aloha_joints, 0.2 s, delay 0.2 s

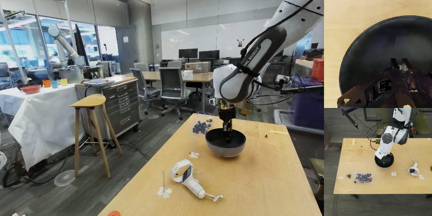R joints -13 34 -8 -115 2 142 -21, 522 -213 64, -15 -1 -99, 1 100 -1, 10. Camera 469 504 469, 47 -82 -33, -88 -48 -5
[-0.227, 0.590, -0.142, -2.013, 0.031, 2.473, -0.367, 0.12]

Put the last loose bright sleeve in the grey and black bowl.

[-0.228, 0.646, -0.129, -2.009, 0.044, 2.525, -0.362, 0.00]
